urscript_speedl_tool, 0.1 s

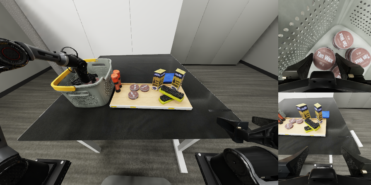R 309 237 124, -1 63 78, 100 -1 2, 106. L -396 376 491, -32 89 32, 73 2 69, 72. Camera 439, -1 68 73, 100 1 0

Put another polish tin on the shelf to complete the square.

speedl(in_tool([0.000, 0.000, 0.000, 0.00, 0.00, 0.00]), a=5) # right
rq_move(2) # right
speedl(in_tool([0.091, -0.001, -0.199, -0.06, 0.00, 0.18]), a=5) # left
rq_move(181) # left
